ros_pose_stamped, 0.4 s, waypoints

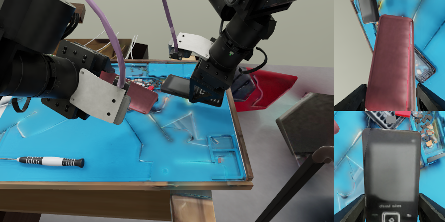R 324 -79 68, 10 38 -92, 96 -28 -1, 53. L 263 96 124, 64 -35 -68, -59 34 -73, 52. Camera -62 -29 429, 66 2 -75, 5 -100 2
right_pose: {position: {x: 0.3236, y: -0.0786, z: 0.0680}, orientation: {x: -0.783, y: -0.589, z: -0.155, w: 0.124}}
right_gripper: {position: 0.0526}
left_pose: {position: {x: 0.2628, y: 0.0963, z: 0.1244}, orientation: {x: -0.461, y: 0.793, z: -0.340, w: 0.208}}
left_gripper: {position: 0.0516}

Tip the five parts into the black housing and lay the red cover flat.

right_pose: {position: {x: 0.3236, y: -0.0786, z: 0.0679}, orientation: {x: -0.783, y: -0.590, z: -0.155, w: 0.124}}
right_gripper: {position: 0.0455}
left_pose: {position: {x: 0.2328, y: 0.0841, z: 0.1178}, orientation: {x: -0.538, y: 0.786, z: -0.304, w: 0.008}}
left_gripper: {position: 0.0455}
